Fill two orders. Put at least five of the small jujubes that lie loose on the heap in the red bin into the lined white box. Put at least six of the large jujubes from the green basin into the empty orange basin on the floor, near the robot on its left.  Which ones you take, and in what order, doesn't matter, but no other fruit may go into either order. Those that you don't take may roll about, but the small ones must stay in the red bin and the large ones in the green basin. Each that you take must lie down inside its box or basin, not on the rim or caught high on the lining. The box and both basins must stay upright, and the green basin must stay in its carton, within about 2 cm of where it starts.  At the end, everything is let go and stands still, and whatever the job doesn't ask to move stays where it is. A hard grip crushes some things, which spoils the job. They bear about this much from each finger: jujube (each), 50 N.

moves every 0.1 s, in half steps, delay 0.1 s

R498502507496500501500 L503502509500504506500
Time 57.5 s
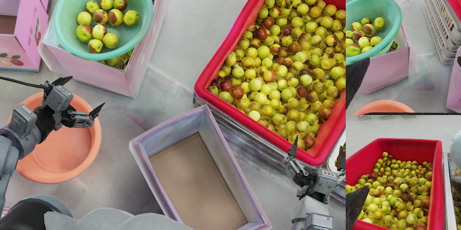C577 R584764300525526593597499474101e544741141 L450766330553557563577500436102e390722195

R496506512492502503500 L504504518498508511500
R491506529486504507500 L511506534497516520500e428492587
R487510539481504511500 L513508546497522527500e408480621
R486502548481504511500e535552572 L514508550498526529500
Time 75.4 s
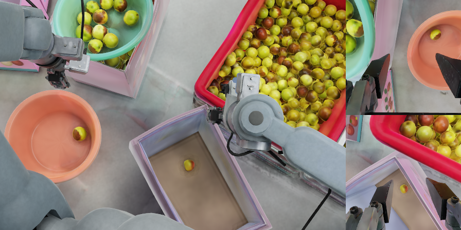C577 R527785316486596523599515494044e611702247 L434779342507600504488505401057e417620305

R549502552499510503500e506472504 L536498570501522502500
R547512551500510504500e505474507 L536506568501522502500
R550526548499508503500 L536512568499524503500
R550534543497510503500 L534516564499522503500
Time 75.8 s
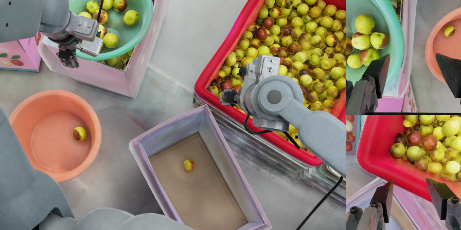C577 R536786328484596524597520488044e613698247 L441779356505600502470503405057e423625312

R537546537497510503500 L536522563499522503500
R529558532499508503500e492506512 L535532560497524503500e528552541
R524560525498508505500e490500514 L534532558499522503500e525552538
R526552518497508503500 L530532546500516500500
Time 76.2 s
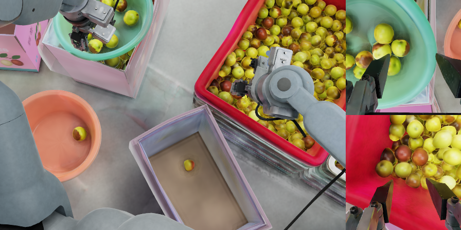C577 R542795335482595524596523482044e611700248 L447784368502600500454501411057e430633319

R521542516498506501500 L521528535499514503500
R510536509498504501500 L516524526499512503500
R507530506 L517520523500510500500
R507524506500504500500e495486515 L513516517500506500500
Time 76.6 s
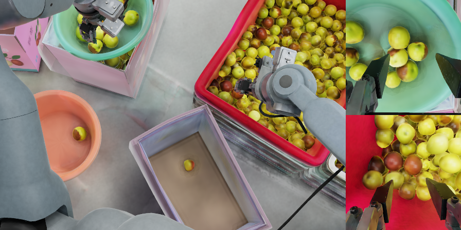C577 R545803338481595524595524479044e610701250 L451790374501600499446500416057e435641324

R506520504e497478514 L509512514498506501500
R507510502 L507506508
R505508502 L507506508
R501510504 L507506506
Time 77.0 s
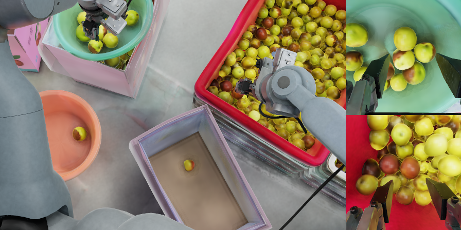C577 R546806339481595524594524478044e609699252 L452792376500600499443499418057e437644326

R503512503e496482512 L508508505
R504514500e495478515 L509508507
R508510504 L509508507
R506506504 L508504504
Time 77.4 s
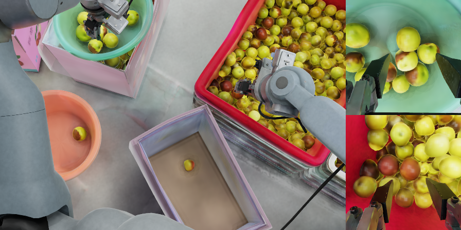C577 R546808339481595524594524478044e608698253 L453794378500600499443499418057e438646327

R501502502 L505502502
R500502500 L504500500
L504498500
L504498499
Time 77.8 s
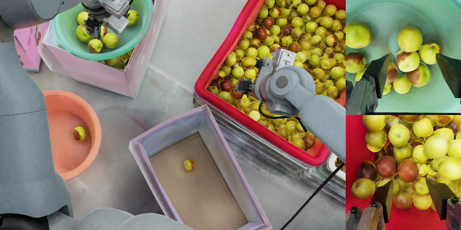C577 R547809339482595524594524477044e608698254 L453795378500600499443499418057e438646327

L504498500
L504498500
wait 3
R500510504 L502514499
R498522507 L504528499
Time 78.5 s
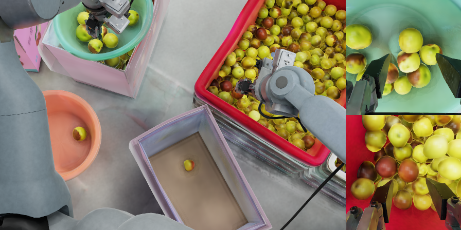C577 R546809340482595524594524477044e608698254 L454795378500600499443499418057e439647327

R496538506 L503552497
R495546508 L501564497
R494542507e480508520 L499556496
R498534505e484502519 L498542501
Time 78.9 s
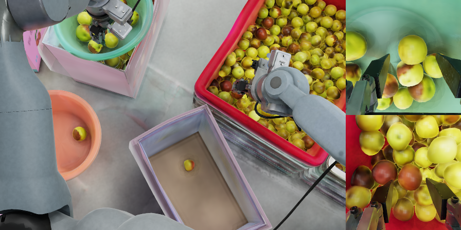C577 R545816342481595524594524478044e605701256 L455804377500600498443499418057e440653329

R501526504 L500528504
R495530504 L499524503e493522505
R487520499499500503494 L499514503502500499494e492512503
R495506498499500503494 L498506501500498500494
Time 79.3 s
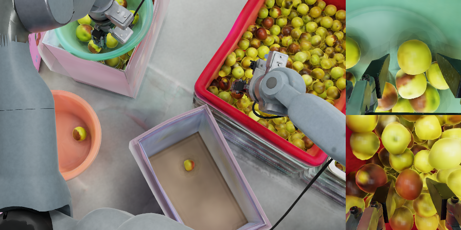C577 R544820343481595524594524477043e602702259 L455810378500600498443499418056e441658331

R505500502500500500488 L496502501500498500488
R503500501500500500488 L496502500501500502488
R502500499500500500488 L496502500501500502488
R502500499500500500488 L498502501500500500488
